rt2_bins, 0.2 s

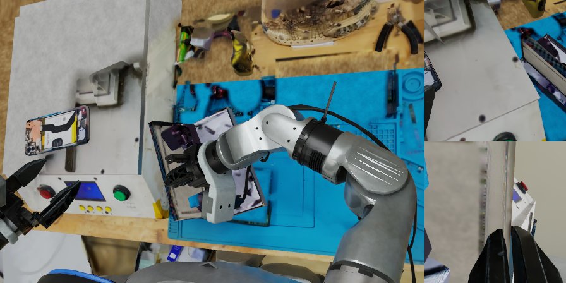R 159 147 125, -36 89 -30, -10 28 96, 3. L 159 280 240, 73 -33 -59, -37 -93 6, 82. Camera 156 -196 708, 11 42 -90, 6 -91 -42

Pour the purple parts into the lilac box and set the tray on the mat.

0 129 126 128 143 135 128 255 128 128 128 128 128 128 0
